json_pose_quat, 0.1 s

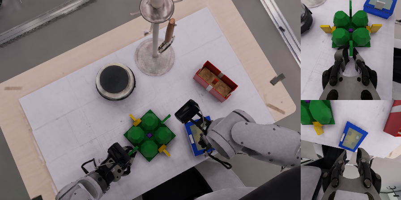R 196 -166 108, 7 2 -100, 27 -96 0, 31. L 259 75 23, 23 -81 -53, -96 -28 0, 8. Camera 230 20 1024, 16 -8 -98, -46 -89 0
{"right": {"position": [0.196, -0.166, 0.108], "rotation": [0.004, -0.990, -0.138, -0.037], "gripper": 0.031}, "left": {"position": [0.259, 0.075, 0.023], "rotation": [0.293, 0.700, -0.525, 0.386], "gripper": 0.008}}

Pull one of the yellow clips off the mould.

{"right": {"position": [0.196, -0.135, 0.101], "rotation": [0.003, -0.990, -0.139, -0.036]}, "left": {"rotation": [0.293, 0.700, -0.525, 0.385], "gripper": 0.000}}
